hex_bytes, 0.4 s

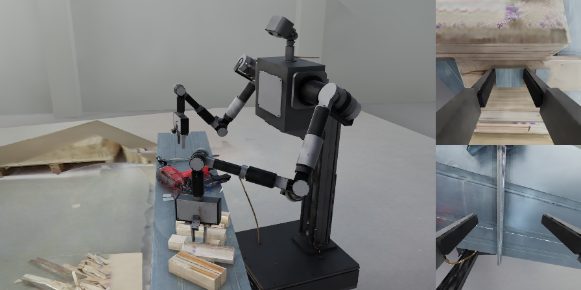R -201 779 2154, -2 100 -2, -35 1 94, 82. L -66 824 1282, 0 100 0, -98 0 22, 34. Camera 872, 0 34 94, 100 0 0

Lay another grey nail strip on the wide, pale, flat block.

80080080080080080002E7FF8157E47FD7F67F7660
